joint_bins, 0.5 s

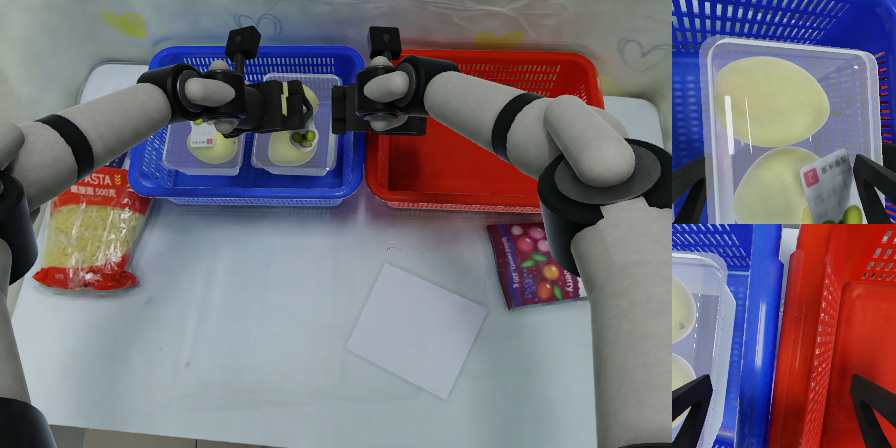R joints -70 5 -93 -48 126 23 19, 555 -9 107, 40 22 -89, 11 -98 -19, 88. L joints -66 29 -84 -62 115 24 4, 554 125 114, 44 -37 -82, -9 -92 37, 90. Camera 88 -14 826, 37 6 -93, 5 -100 -5

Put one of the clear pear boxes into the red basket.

106 155 137 104 120 152 99 255 104 150 129 105 137 149 112 255
